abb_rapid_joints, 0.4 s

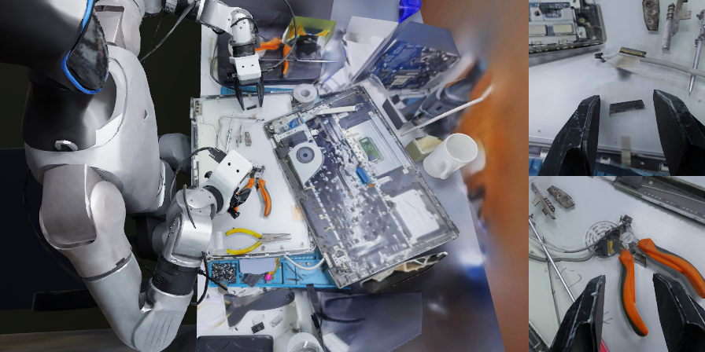R joints -22 -47 33 -50 85 64 -44, 184 -42 63, 43 47 -77, 73 -68 0, 32. L joints -8 70 -24 2 -24 -5 -62, 212 168 21, 9 -71 -70, -99 -13 0, 34. Camera 222 -244 712, 2 32 -95, 100 -5 0
T_ROB_R: MoveAbsJ [-21.8,-47.1,33.4,-50.4,85.4,63.9,-43.5], vmax, fine, tool0;
T_ROB_R: g_MoveTo 32.1;
T_ROB_L: MoveAbsJ [-8.5,70.0,-23.7,2.3,-24.2,-5.3,-62.4], vmax, fine, tool0;
T_ROB_L: g_MoveTo 34.0;

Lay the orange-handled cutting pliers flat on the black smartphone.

T_ROB_R: g_MoveTo 32.7;
T_ROB_L: MoveAbsJ [-8.1,70.3,-23.3,2.7,-24.7,-5.2,-62.4], vmax, fine, tool0;
T_ROB_L: g_MoveTo 33.5;
